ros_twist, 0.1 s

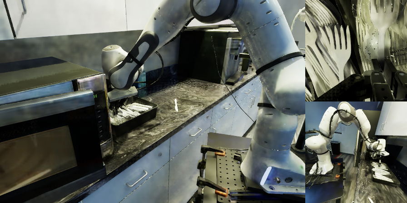R 666 -153 70, 13 -17 -98, 65 76 -4, 11. Camera 233 617 509, 26 -88 -40, -96 -28 -1

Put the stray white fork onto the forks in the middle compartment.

twist: {linear: {x: -0.013, y: -0.036, z: 0.083}, angular: {x: 0.05, y: -0.08, z: 0.13}}
gripper: {position: 0.000}
